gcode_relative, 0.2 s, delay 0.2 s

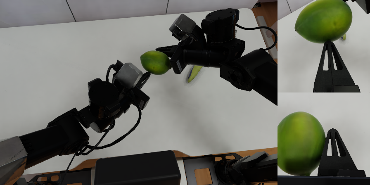R 353 -100 206, 48 72 -50, 81 -58 -6, 0. L 282 -53 201, 65 -71 -29, -74 -67 0, 0. Camera 66 -7 673, 34 -4 -94, -11 -99 0

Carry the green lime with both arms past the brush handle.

T1 G91 G1 X-1.4 Y-20.7 Z14.1 A0.0 B0.5 C-4.4 S0.0
T2 G91 G1 X2.6 Y-16.7 Z14.6 A0.1 B-0.2 C-4.1 S0.0
